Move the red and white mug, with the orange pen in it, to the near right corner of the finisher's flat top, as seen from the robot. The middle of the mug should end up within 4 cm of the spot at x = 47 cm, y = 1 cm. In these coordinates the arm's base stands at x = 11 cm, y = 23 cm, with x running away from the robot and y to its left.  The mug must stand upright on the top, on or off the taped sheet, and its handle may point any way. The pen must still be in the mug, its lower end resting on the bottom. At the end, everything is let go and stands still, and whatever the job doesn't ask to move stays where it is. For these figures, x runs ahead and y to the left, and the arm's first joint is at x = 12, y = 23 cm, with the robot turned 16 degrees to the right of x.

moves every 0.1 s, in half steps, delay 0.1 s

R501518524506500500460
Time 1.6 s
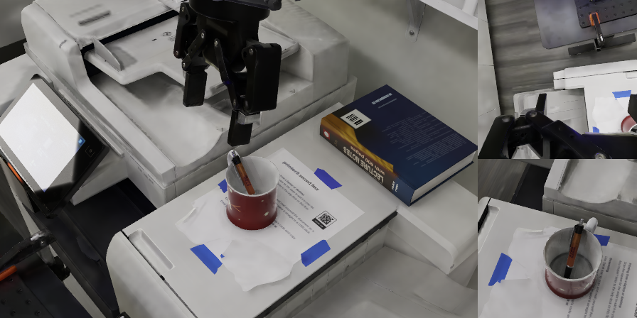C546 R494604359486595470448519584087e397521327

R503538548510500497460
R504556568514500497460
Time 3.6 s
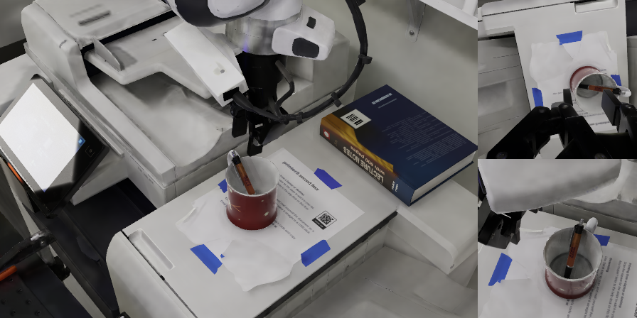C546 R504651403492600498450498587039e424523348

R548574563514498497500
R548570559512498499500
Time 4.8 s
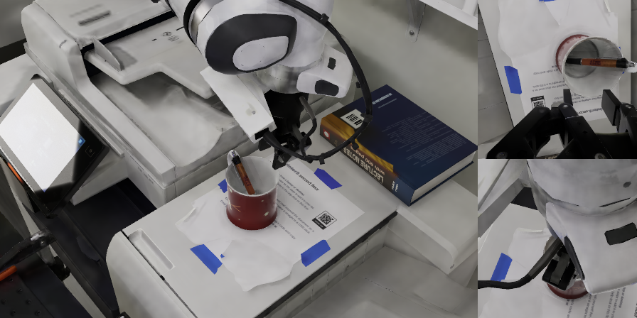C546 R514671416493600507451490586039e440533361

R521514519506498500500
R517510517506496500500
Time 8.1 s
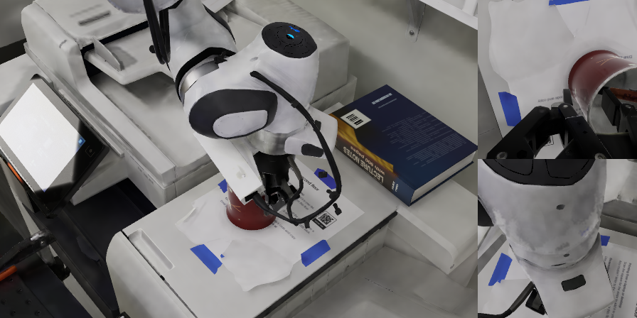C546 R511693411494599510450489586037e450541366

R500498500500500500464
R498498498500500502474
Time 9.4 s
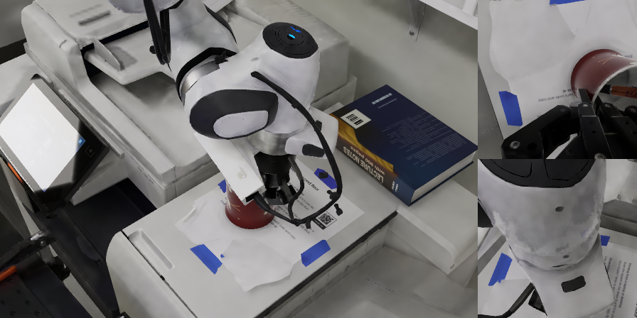C546 R511692411494599510450488586006e449541366

R496434498
R496456492
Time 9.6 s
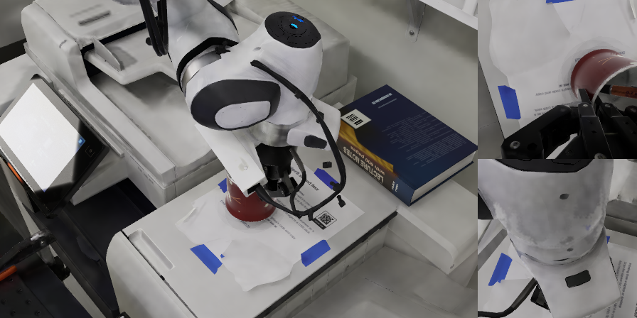C546 R512688412494599511449487585006e448539364

R491474487
R491486485
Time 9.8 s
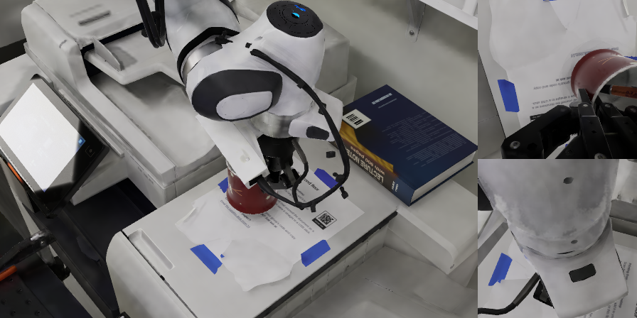C546 R512685413494599512449487585006e446537363

R493488484
R495488490
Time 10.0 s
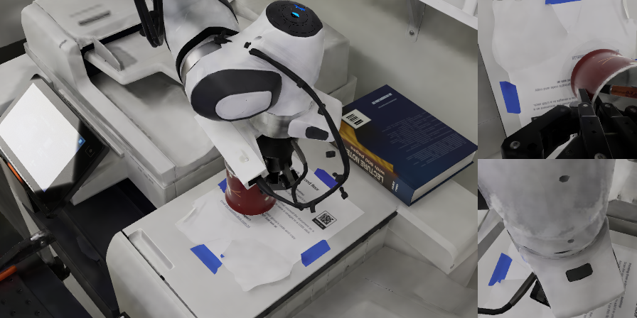C546 R511685412494599511449487585006e446537363

R496490498
R498494502
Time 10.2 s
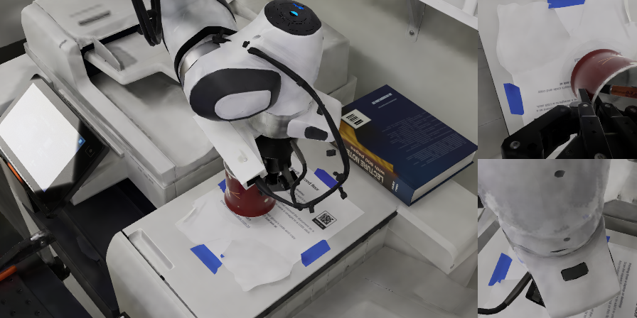C546 R511684411494599510449488585006e445536363

R500498504
hold
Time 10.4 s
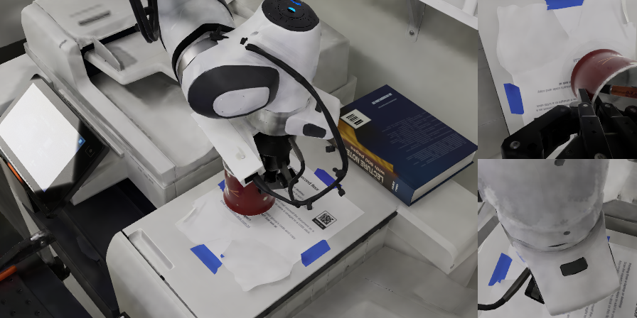C546 R511683411494599510450489586006e444536363

hold
R502504500
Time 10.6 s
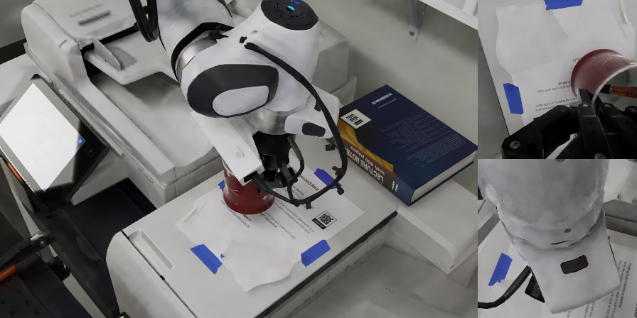C546 R510683411494599510450489586006e444536363

hold
hold
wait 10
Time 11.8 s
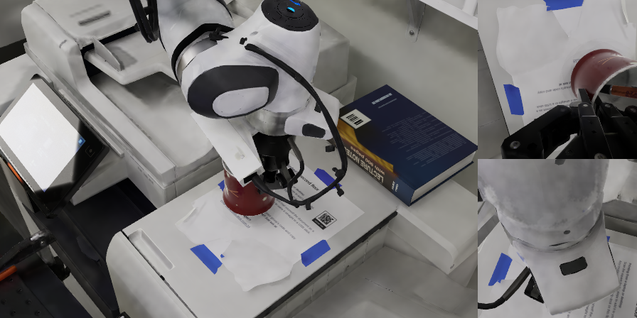C546 R510684411494599510450489586006e444536363

R504500502
R504498502
R499496482
R494494464
R486494435
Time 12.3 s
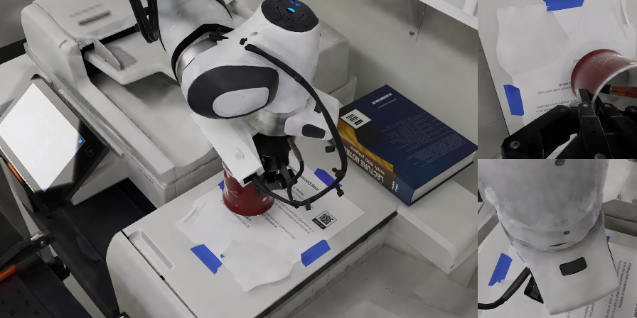C546 R510684411494599510450489586006e444536363

R479490411
R477484409
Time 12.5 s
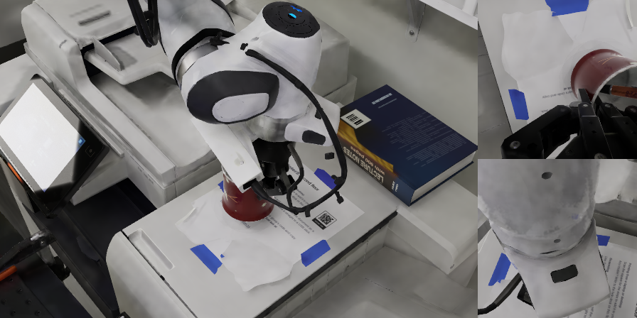C546 R510685407493599509451489586006e444536362

R472480405
R470478404506496498494
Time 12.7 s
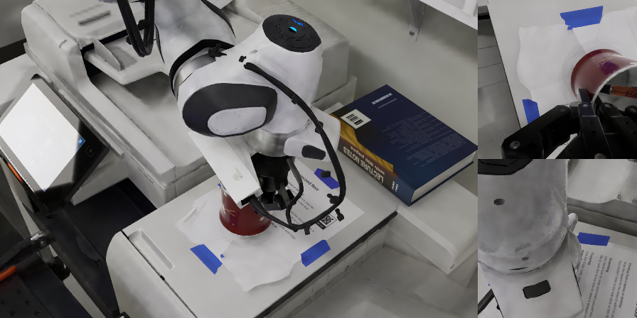C546 R509685400492599508451489586006e444534359

R473480425506496498494
R471486424506498496494
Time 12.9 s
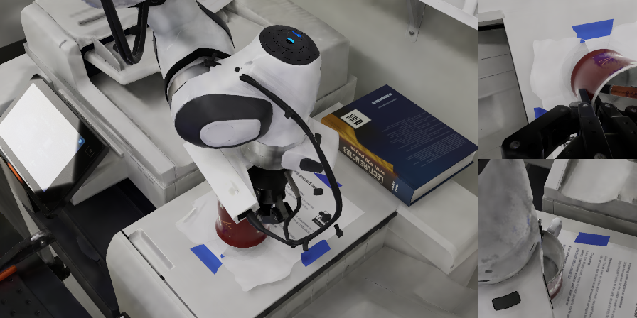C546 R507685394492599508451489586006e443533357

R473492423506498496494
R474494433504498496494
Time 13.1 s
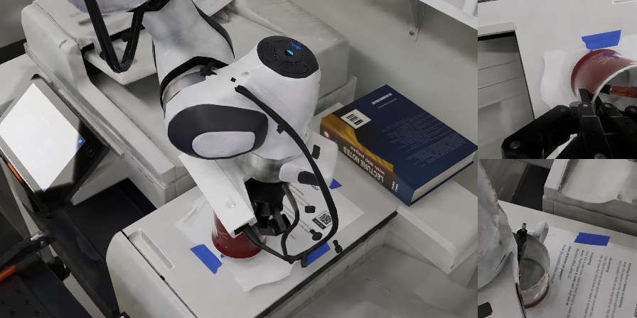C546 R506685389492599509450488586006e442532355

R478504439504498496494
R483510451504498496494
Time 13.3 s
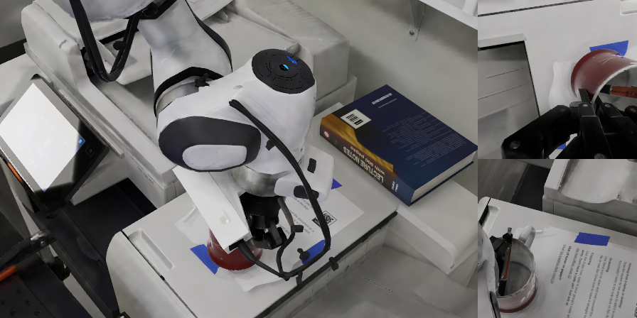C546 R504686384491599509450488586006e442531353

R486516459504498496494
R488516465504498496494
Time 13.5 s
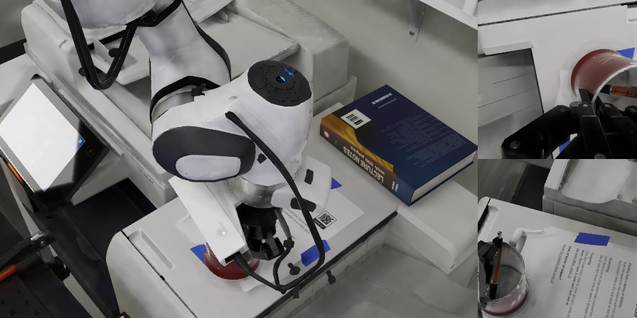C546 R503687381491599509450488586006e442531352

R492512474504498496494
R495516482504498496494
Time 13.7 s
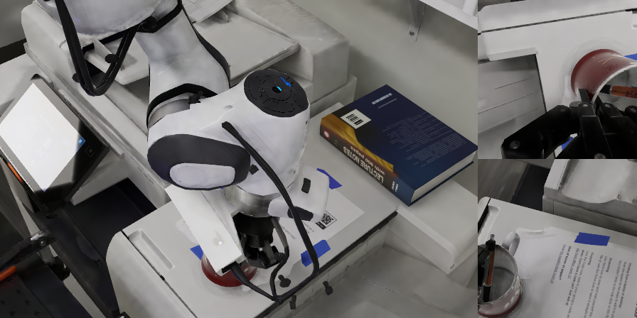C546 R502688378491599509450488586006e442531352

R497518490504498496494
R500520494504498496494
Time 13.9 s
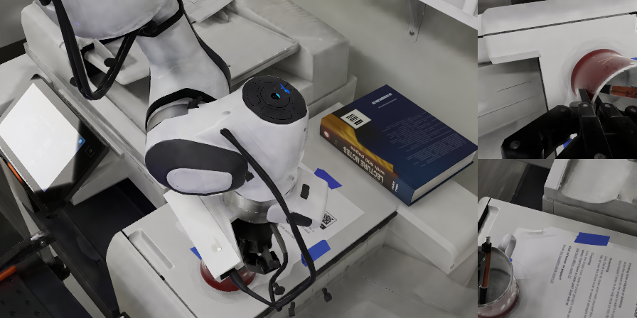C546 R502689377491599509450488586006e443531352

R500522496
R500520496
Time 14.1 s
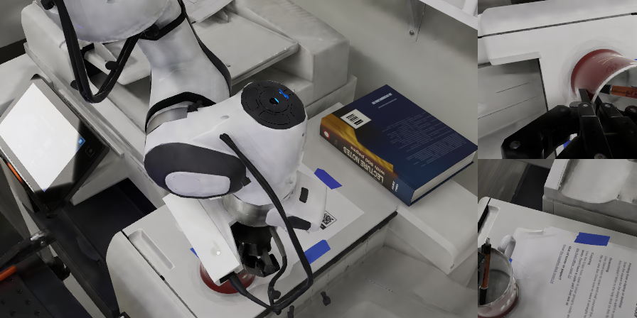C546 R502690377491599509450488586006e443532352

R502518496
R504518496
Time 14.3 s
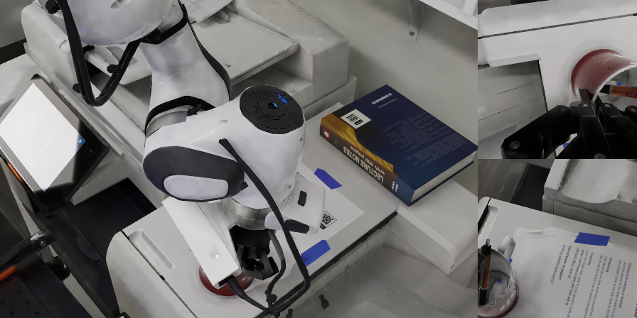C546 R501692377491599509450488586006e444533352

R506512496
R506508498
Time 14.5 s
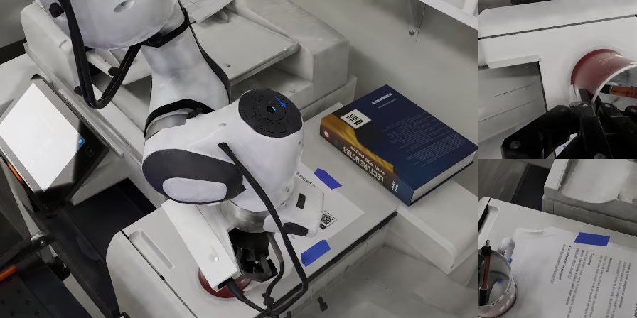C546 R501693377491599509450488585006e445533353

R506504498
R506504498
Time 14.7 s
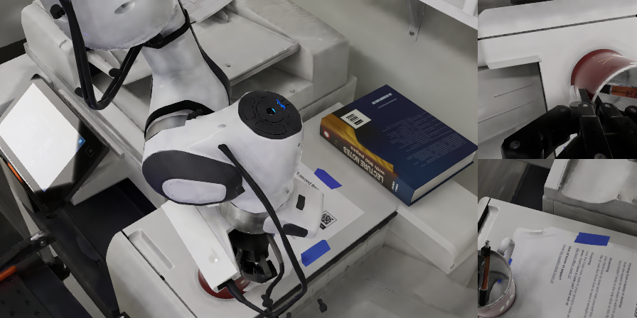C546 R501693377491599509450488585006e445533353

R506504498
R504504498
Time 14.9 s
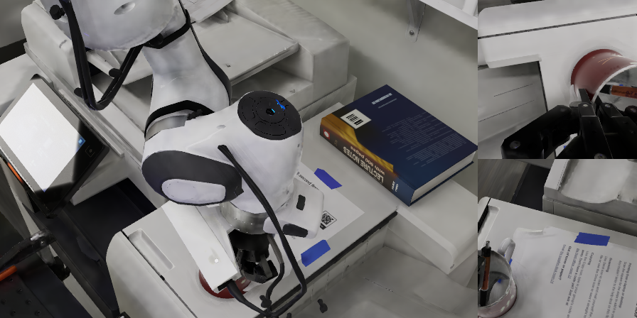C546 R501693377492599510449487585006e446533353

R502504498
R500504498
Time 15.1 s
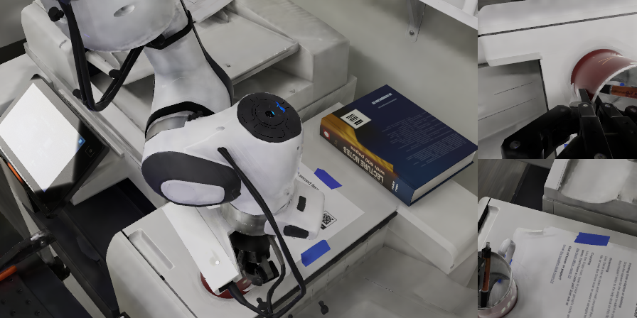C546 R502693377493599511449487585006e446533352

R500504498500500498534
R498504498500500498534
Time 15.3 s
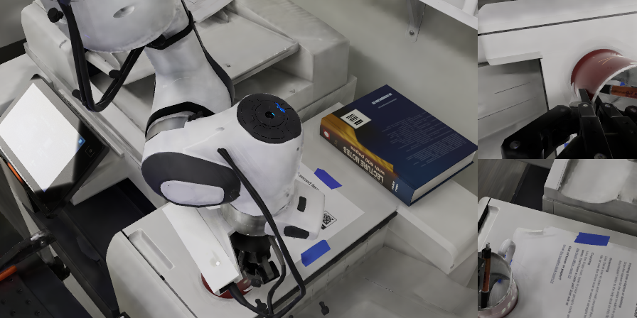C546 R502693377493599511449487585007e446534352

R496504498498500500532
R494502496498500500522
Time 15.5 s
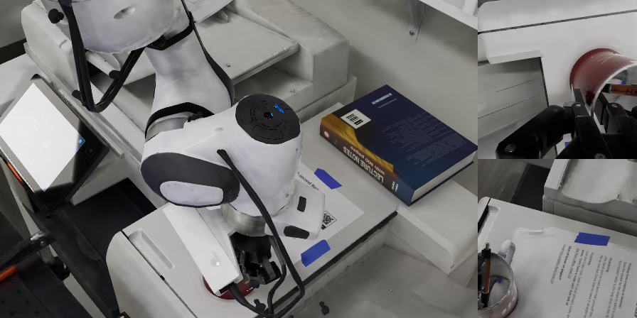C546 R502693377494599511449487585022e446534352

R496500498498500500513
R496498498
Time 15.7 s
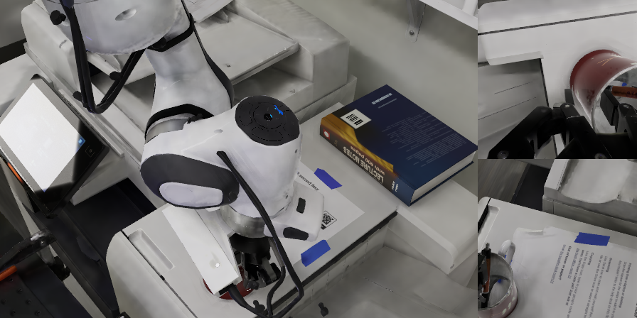C546 R502694377494599511449487585038e447534353

R498496500
R498496500
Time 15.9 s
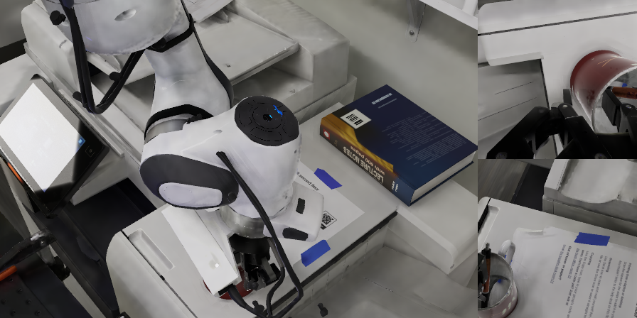C546 R502694377494599511449487585039e447534353

hold
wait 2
R500496498
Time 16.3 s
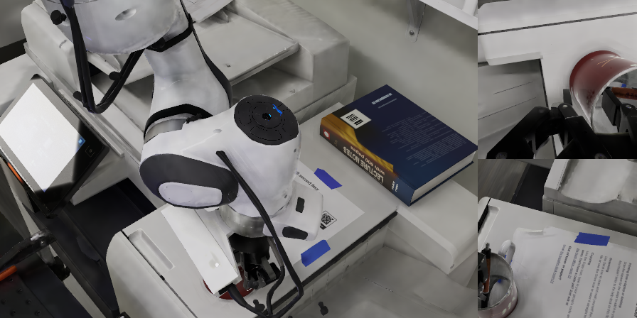C546 R502694377494599511448488585039e447534353

R500496498
R502472496
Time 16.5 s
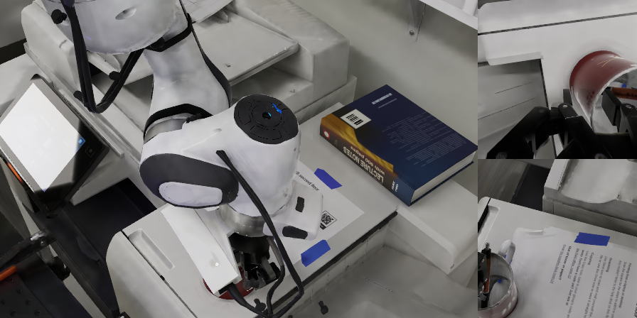C546 R502694377494599510448488585039e446534353

R502446494
R503404490
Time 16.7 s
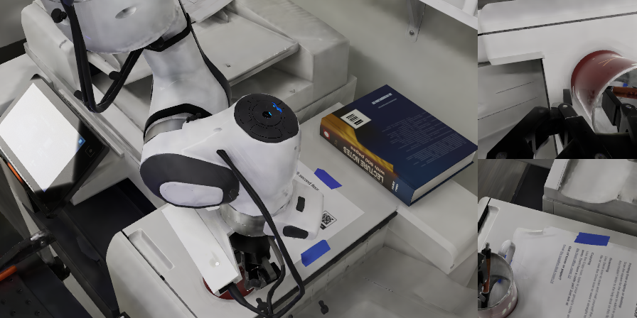C546 R503693376494599510449489585039e446533353

R499370488
R497346486504502504540
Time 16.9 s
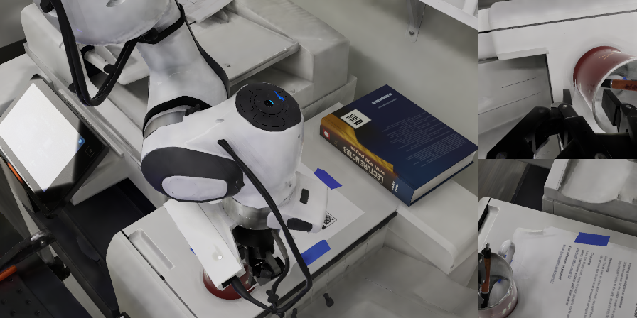C546 R504688375495599509449490585039e442531351

R493334486504502504540
R487378489504500504540
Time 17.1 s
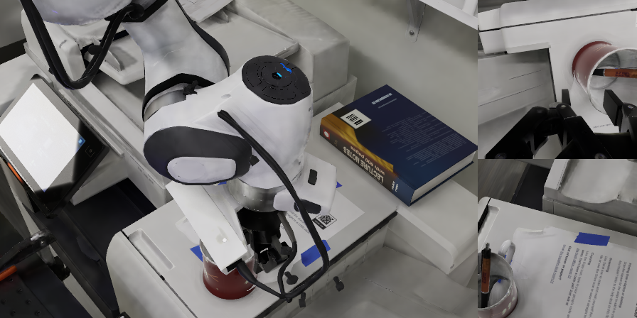C546 R505677375495599509449489585047e434527347

R484426493502500504535
R482470495500500504526
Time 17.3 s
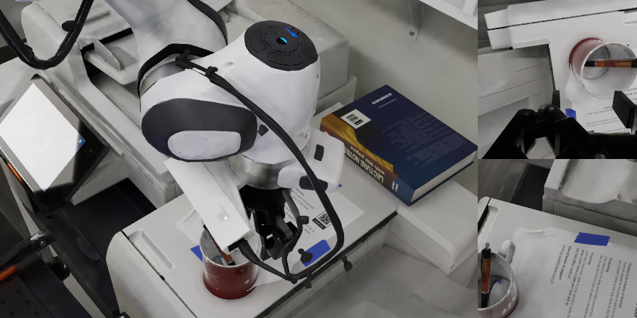C546 R506667374496599511449489585066e426523343

R484496497498500506517
R488502499498500506508
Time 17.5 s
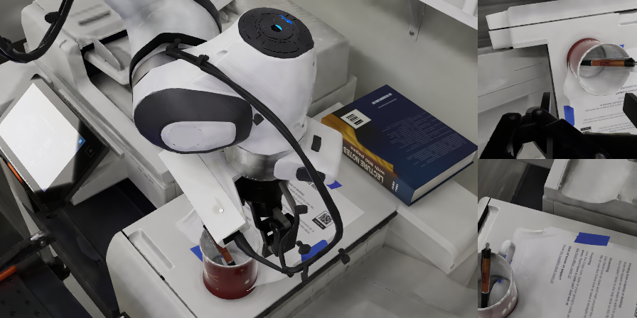C546 R505665374496599511449489585084e423522341

R494502500
R498500500
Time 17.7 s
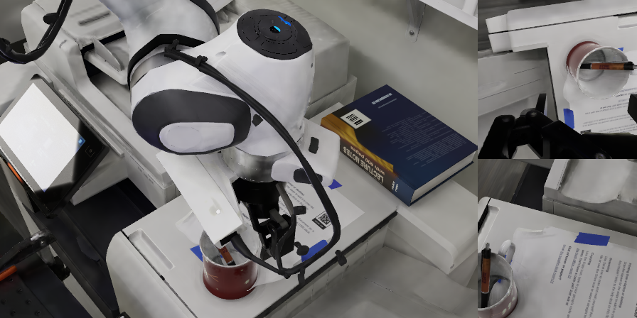C546 R504665373494599510449488585087e423522341

hold
R504498502
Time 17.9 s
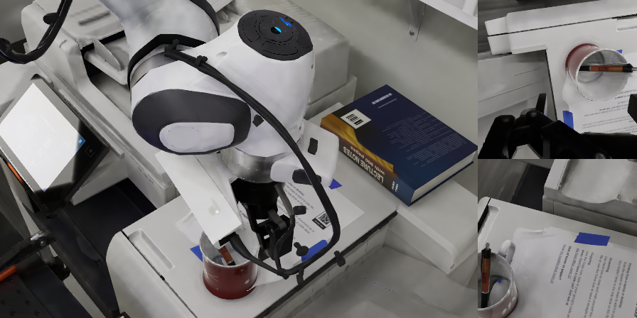C546 R503665373494599510449488585087e423522341

R506498502
R506498502
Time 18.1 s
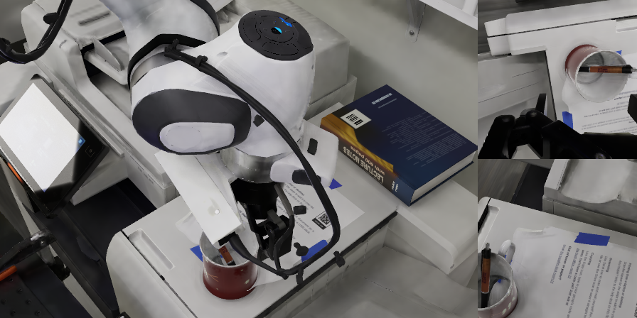C546 R503665373493599510449488585087e423522341

R506498502
R504500500
